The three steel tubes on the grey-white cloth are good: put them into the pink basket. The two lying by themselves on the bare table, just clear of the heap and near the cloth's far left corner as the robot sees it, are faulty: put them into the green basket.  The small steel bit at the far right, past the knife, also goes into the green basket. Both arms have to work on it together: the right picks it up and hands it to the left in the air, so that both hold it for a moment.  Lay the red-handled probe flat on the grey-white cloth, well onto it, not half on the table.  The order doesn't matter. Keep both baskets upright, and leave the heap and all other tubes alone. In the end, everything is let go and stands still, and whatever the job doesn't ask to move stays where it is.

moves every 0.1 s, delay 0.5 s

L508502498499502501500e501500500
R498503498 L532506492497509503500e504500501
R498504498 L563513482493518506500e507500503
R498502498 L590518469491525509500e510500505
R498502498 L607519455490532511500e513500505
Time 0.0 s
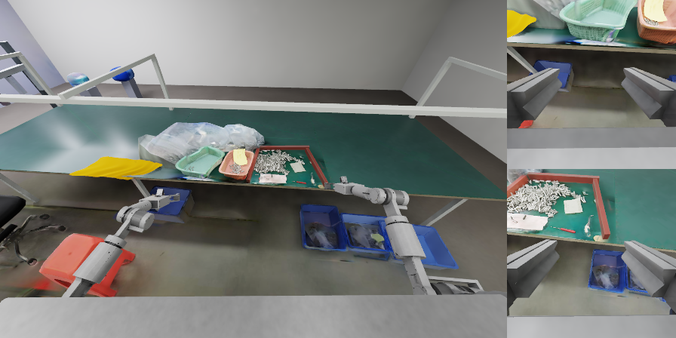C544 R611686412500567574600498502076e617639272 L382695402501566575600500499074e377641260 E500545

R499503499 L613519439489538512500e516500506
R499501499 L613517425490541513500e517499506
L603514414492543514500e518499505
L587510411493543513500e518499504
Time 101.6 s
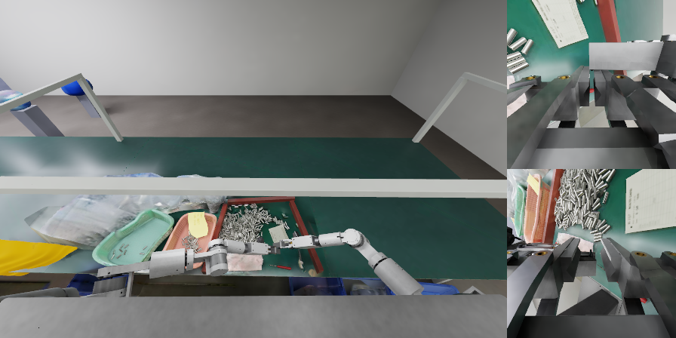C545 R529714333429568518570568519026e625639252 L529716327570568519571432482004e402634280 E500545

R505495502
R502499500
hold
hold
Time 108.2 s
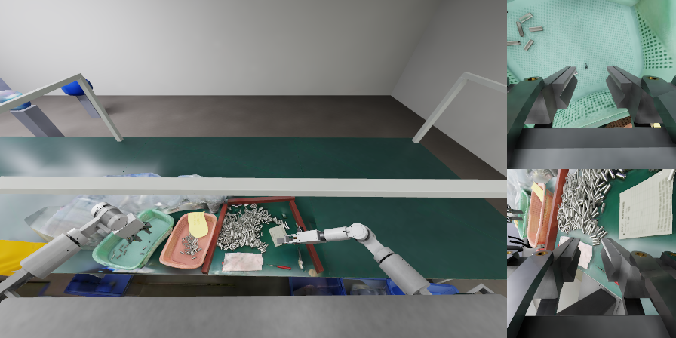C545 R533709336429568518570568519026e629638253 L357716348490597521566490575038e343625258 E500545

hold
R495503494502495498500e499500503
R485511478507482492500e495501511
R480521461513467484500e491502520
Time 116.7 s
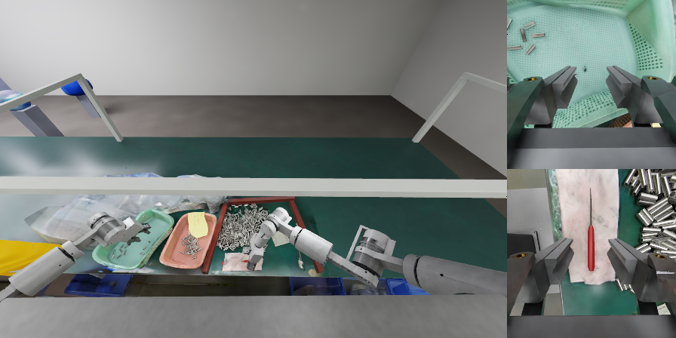C545 R495730322478598502506500600044e578630283 L358714347487595529566487574038e343626251 E500545

R508491500
R510492500e513501507
R511492500e514501508
R507496501
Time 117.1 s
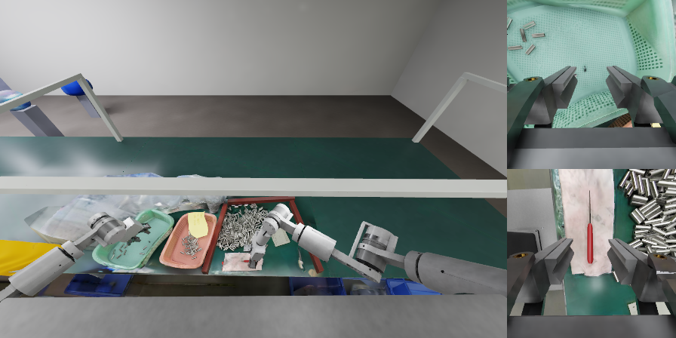C545 R496724322479598502506499600044e582631286 L358714347487595529566487574038e343626251 E500545

hold
hold
hold
hold
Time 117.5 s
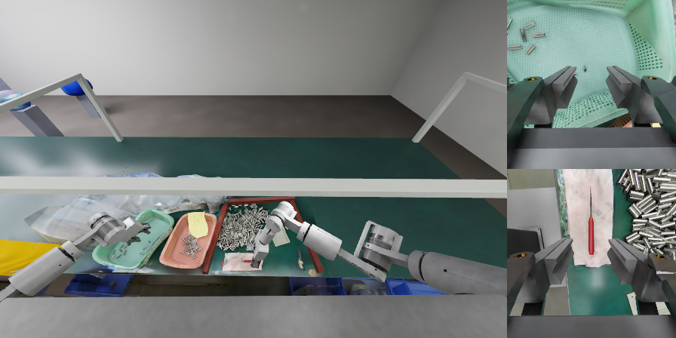C545 R500721322479598502506500600044e586631287 L358714347487595529566487574038e343626251 E500545

hold
hold
hold
hold
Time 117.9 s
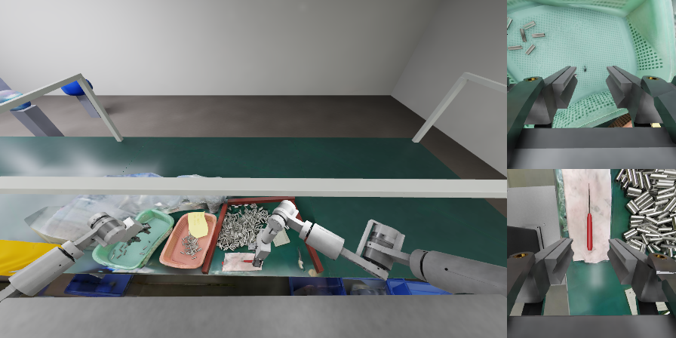C545 R501720322479598502506499600044e588632287 L358714347487595529566487574038e343626251 E500545

hold
hold
hold
hold
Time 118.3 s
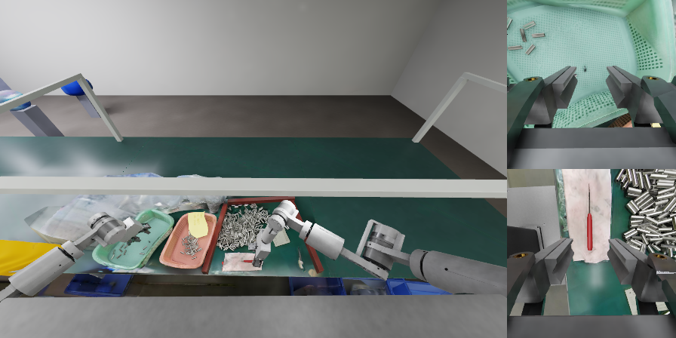C545 R501720322479598502506499600044e588632287 L358714347487595529566487574038e343626251 E500545

hold
hold
hold
hold
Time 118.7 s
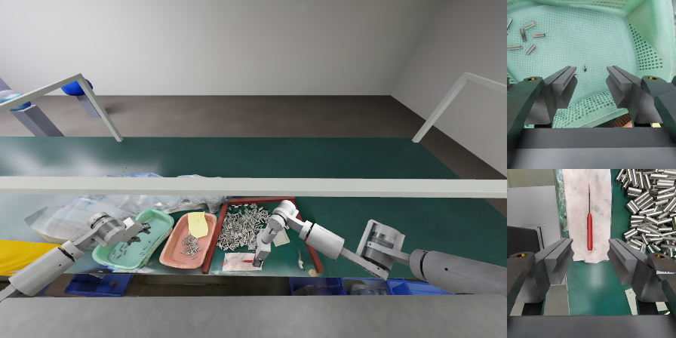C545 R501720322479598502506499600044e588632287 L358714347487595529566487574038e343626251 E500545

done
